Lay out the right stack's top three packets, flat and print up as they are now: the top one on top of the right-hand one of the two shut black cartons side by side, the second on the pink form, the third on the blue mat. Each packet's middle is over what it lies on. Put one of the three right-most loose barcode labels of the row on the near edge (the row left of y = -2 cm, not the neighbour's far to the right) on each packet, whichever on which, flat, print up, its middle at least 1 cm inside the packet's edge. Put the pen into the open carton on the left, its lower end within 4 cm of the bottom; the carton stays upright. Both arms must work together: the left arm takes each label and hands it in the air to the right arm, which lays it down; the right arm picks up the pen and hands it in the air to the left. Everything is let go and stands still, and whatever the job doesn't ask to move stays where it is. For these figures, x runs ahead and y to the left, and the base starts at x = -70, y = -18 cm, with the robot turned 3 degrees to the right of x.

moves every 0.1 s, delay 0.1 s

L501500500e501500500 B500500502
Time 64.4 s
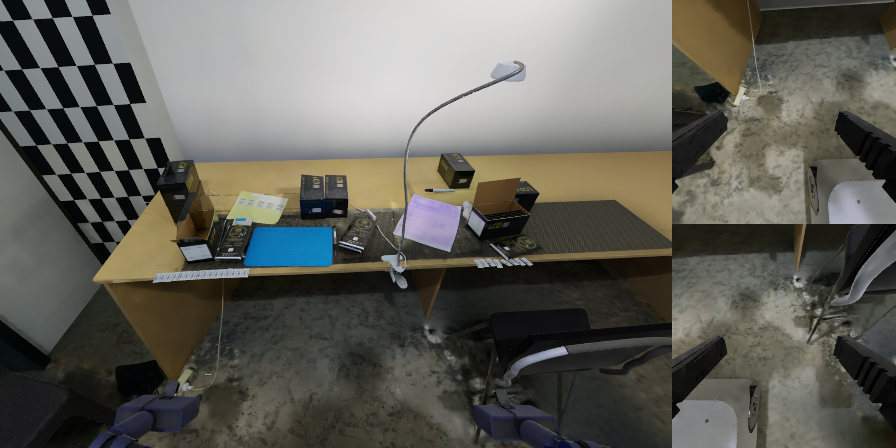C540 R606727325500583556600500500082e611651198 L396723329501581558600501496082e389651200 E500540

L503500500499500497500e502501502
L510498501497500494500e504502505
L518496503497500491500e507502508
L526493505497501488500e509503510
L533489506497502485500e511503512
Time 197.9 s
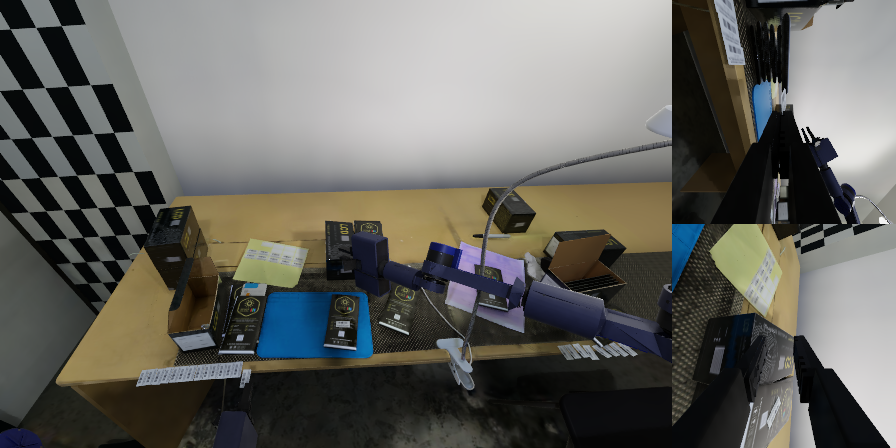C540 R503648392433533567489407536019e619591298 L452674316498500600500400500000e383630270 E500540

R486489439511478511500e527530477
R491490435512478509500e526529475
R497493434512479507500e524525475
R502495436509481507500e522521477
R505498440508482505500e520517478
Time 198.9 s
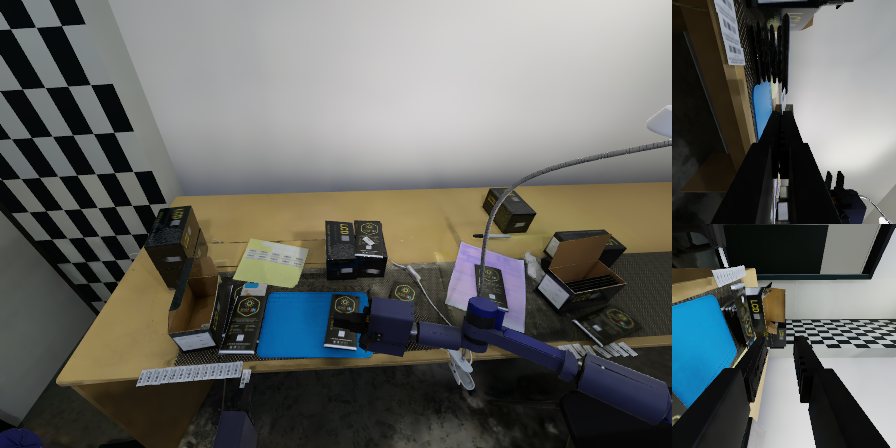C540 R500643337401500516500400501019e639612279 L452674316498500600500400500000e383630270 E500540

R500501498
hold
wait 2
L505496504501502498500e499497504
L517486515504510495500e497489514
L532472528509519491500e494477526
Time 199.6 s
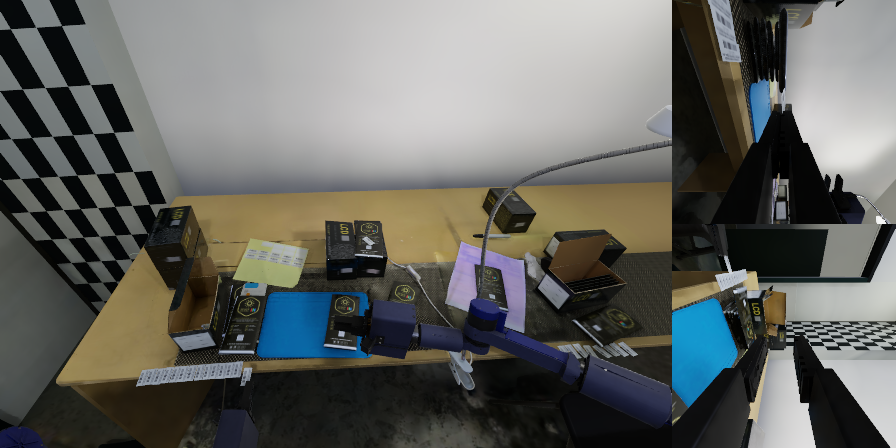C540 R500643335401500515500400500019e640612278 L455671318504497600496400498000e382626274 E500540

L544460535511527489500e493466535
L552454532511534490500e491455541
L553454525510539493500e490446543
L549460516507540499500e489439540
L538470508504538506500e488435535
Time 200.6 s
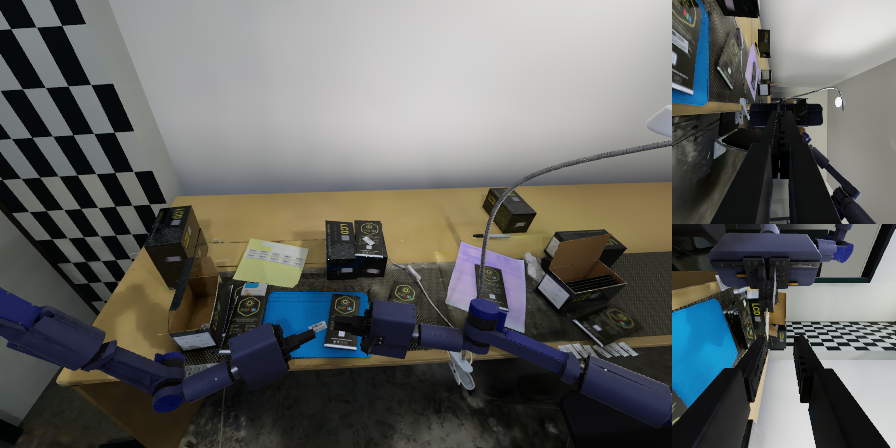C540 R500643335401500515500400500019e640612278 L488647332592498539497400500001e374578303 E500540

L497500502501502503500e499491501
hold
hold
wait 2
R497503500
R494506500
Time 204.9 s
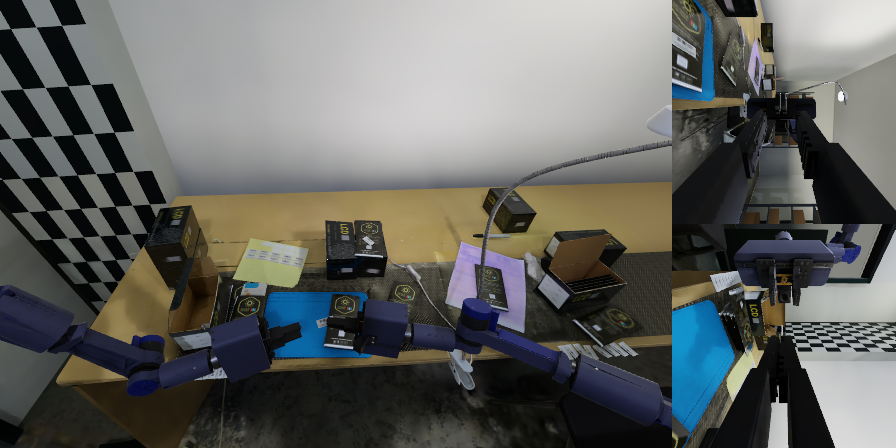C540 R496642335401500515500400500001e638612279 L481642330593500537500400499021e367568302 E500540

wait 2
R505501501499500499500e504495501
R520505502499501495500e518482503
R542509503498503489500e536464504
R565513505496506485500e551448500
R586514506495510483500e560435491
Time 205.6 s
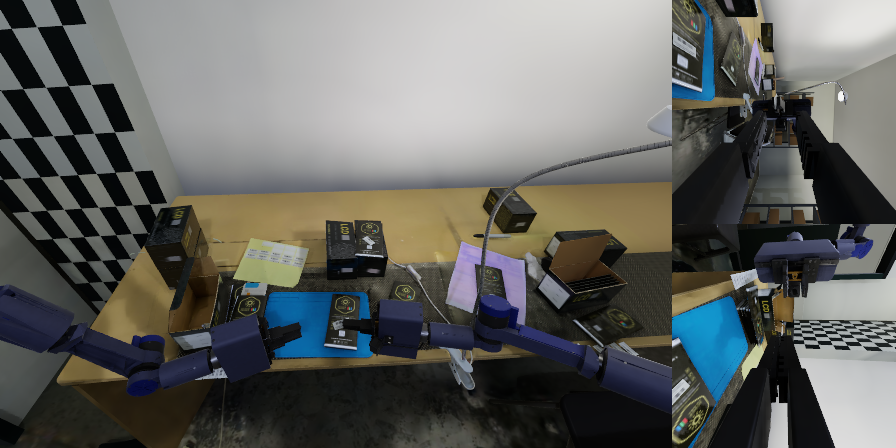C540 R512646336403514519486401504001e651598277 L481642330593500537500400499021e367568302 E500540

R602514503492515482500e563427479
R614511497489519482500e562424465
R618508490488523484500e556428451
R613504482488525488500e547437442
R599502474488525492500e537449439
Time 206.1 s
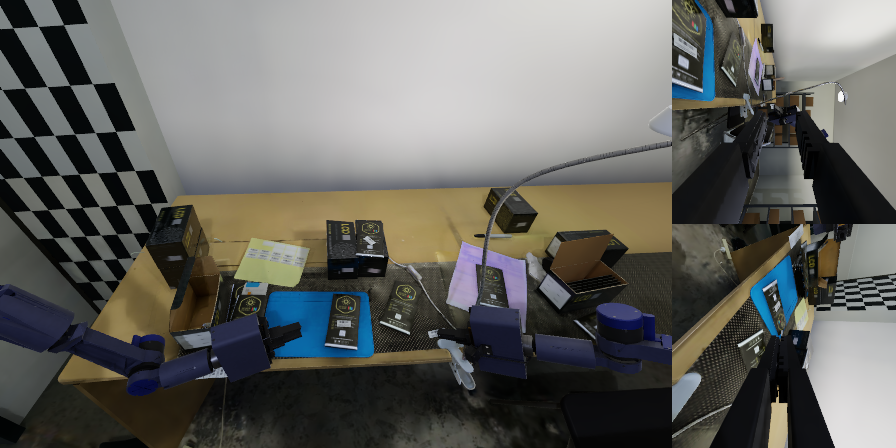C540 R564651333421544541466411530001e677566263 L481641330593500537500400499021e367568303 E500540

R579500471489523495500e527463442
R556499474492518497500e518475453
R531499484496510498500e509487471
R511500494499504500500e503496489
R502500499
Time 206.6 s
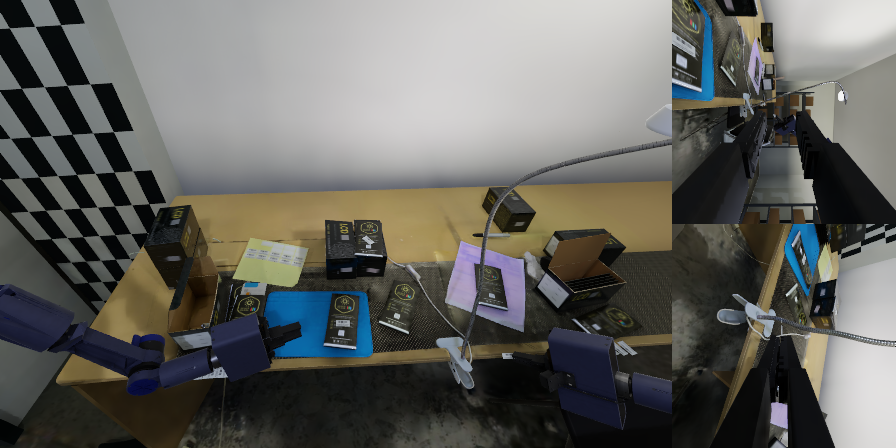C540 R595652322440557556473419553001e689550241 L481641330593500537500400499021e367568302 E500540

hold
hold
hold
R503502508500501499500e498498506
R513507529500506497500e495501516
R524514553501511494500e491506528
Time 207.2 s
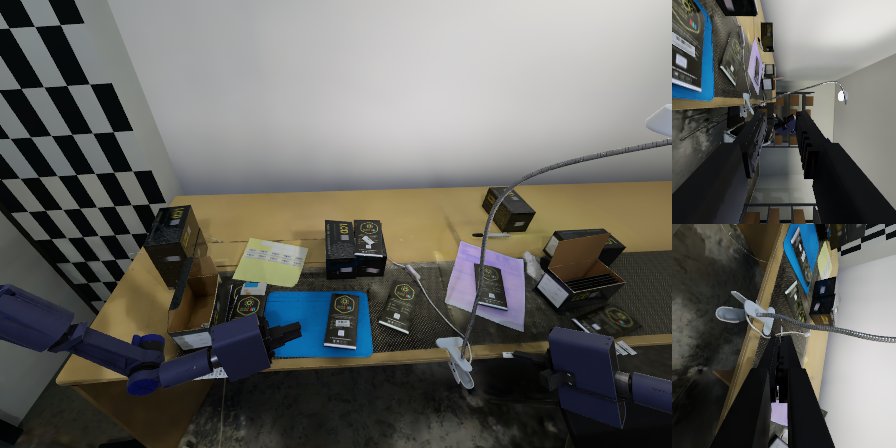C540 R596653324442557557474420554001e688551243 L481641330593500537500400499021e367568302 E500540

R531517573502516493500e486511538
R534519584501520493500e480516545
R534520587500522492500e475519549
R530521581498523493500e470521549
R523522569496522495500e468523545
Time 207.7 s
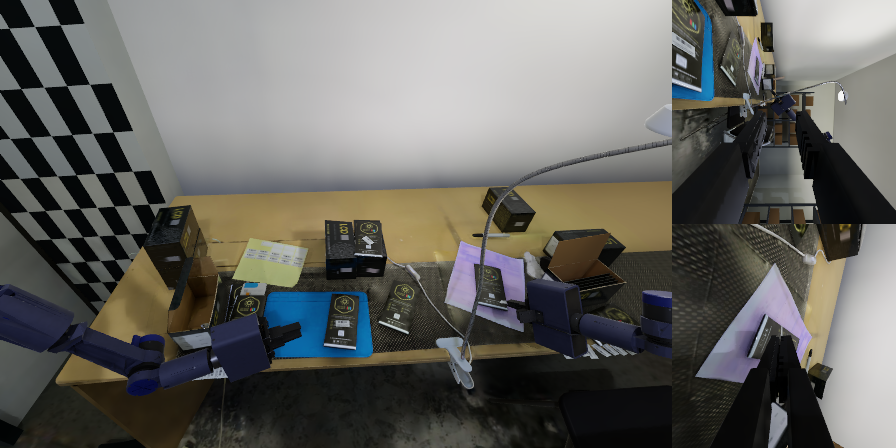C540 R615662365473562574483422560001e679558263 L481641330593500537500400499021e367568302 E500540

R515522555494520497500e468523539
R509521540494518499500e470520532
R503517526495514500500e476516524
R499511513496507500500e485510513
R499504504498502500500e494504505
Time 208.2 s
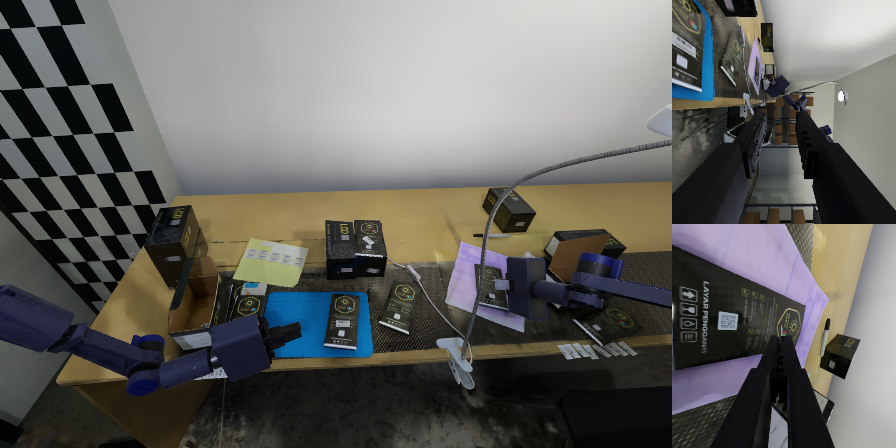C540 R622671388499570572500428570001e665567280 L481641330593500537500400499021e367568302 E500540

hold
hold
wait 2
R500504500
R499508501
R499510500
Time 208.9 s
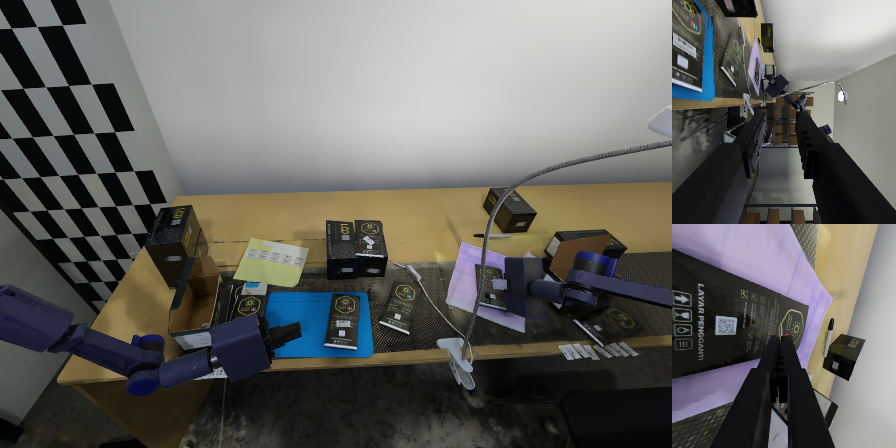C540 R622673389500571571500429571001e664569281 L481641330593500537500400499021e367568302 E500540

R499510500
R500510500
R499510500
R499506500500501500514
R500501500500501500514
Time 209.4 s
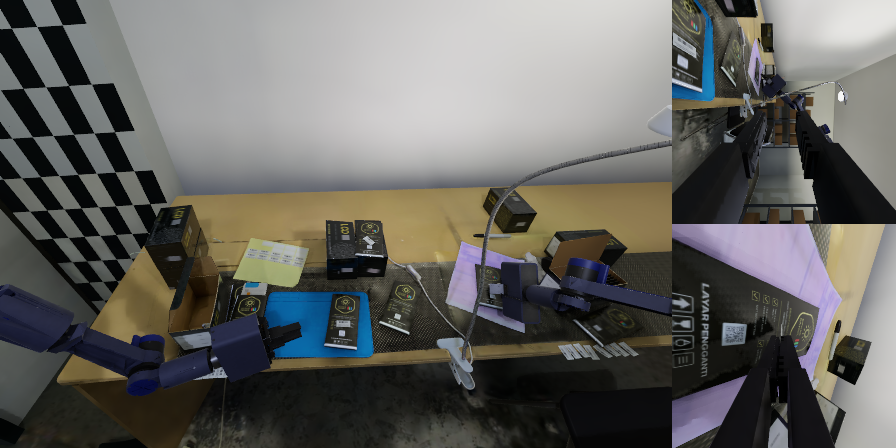C540 R621678389500571571501429571003e662572282 L481641330593500537500400499021e367568302 E500540

R500500500500500500508
hold
hold
hold
R500503496
R500506492
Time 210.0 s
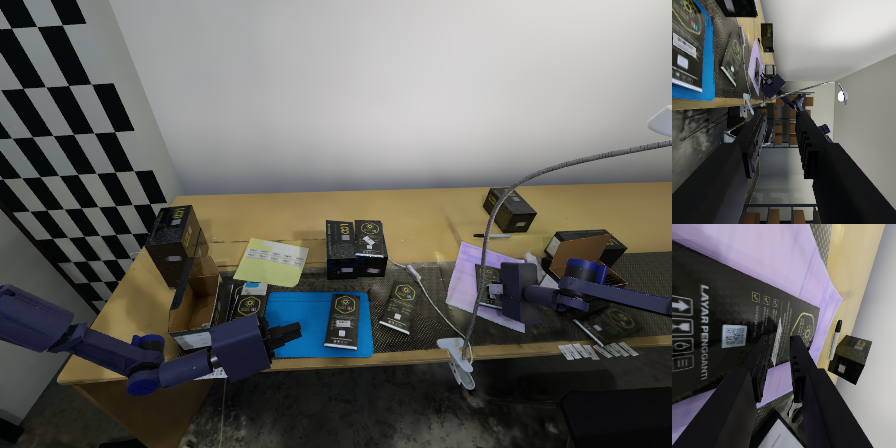C540 R621678389501571571501429571014e662572282 L481641330593500537500400499021e367568302 E500540

R500504489
R500502489
R501500493
R500499494500500500506
R500499492500500500506
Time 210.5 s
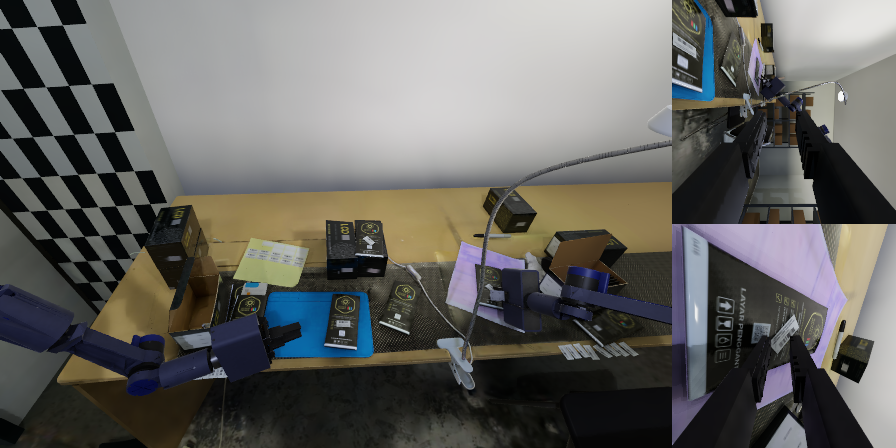C540 R621679384501571571501429571015e664573279 L481641330593500537500400499021e367568302 E500540

R500499492
R501495495
R501490497
R501488498
R500488498
